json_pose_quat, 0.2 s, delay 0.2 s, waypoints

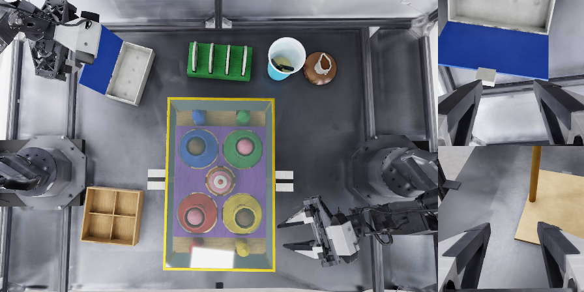R -150 -157 137, -25 89 -38, 96 27 0, 40. L 264 309 215, 10 -8 -99, -98 16 -11, 44. Camera -2 -7 865, 9 1 -100, 0 -100 -1
{"right": {"position": [-0.150, -0.157, 0.137], "rotation": [0.445, -0.502, -0.662, -0.335], "gripper": 0.040}, "left": {"position": [0.264, 0.309, 0.215], "rotation": [0.010, -0.644, 0.763, -0.062], "gripper": 0.044}}

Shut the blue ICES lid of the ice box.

{"right": {"position": [-0.150, -0.158, 0.138], "rotation": [0.443, -0.505, -0.662, -0.334]}, "left": {"position": [0.308, 0.334, 0.184], "rotation": [-0.010, -0.603, 0.798, -0.004]}}
